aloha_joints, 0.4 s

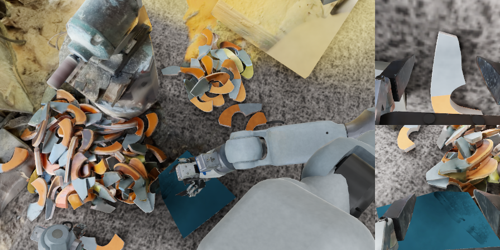R joints -75 41 -9 119 14 -34 -15, 271 -46 199, 32 56 -76, 87 -49 0, 70. L joints 47 -49 16 -78 -111 33 -57, 378 299 32, 5 3 -100, 42 -91 0, 70. Camera 118 53 1448, 20 -20 -96, -71 -70 0
[0.815, -0.852, 0.287, -1.361, -1.943, 0.571, -0.991, 0.69, -1.305, 0.713, -0.152, 2.080, 0.251, -0.597, -0.265, 0.69]

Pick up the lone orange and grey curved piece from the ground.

[0.760, -0.842, 0.395, -1.316, -1.968, 0.527, -0.937, 0.68, -1.305, 0.713, -0.152, 2.080, 0.251, -0.597, -0.265, 0.68]
